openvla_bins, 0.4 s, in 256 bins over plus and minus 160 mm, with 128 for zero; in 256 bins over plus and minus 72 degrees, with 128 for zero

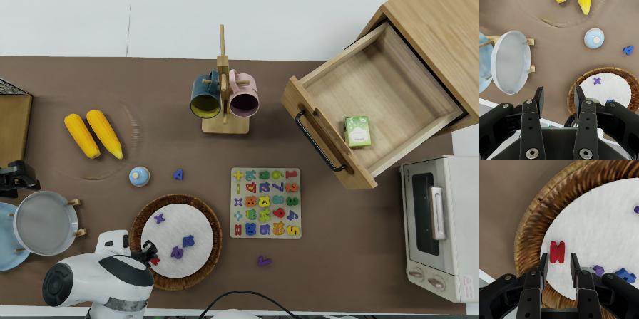R -266 301 772, 14 26 96, 59 -80 13, 31. L -423 57 504, 0 25 97, 94 -33 9, 40. Camera 859, 0 -15 -99

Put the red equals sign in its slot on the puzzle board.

128 129 134 128 128 128 88 128 128 128 128 128 128 117
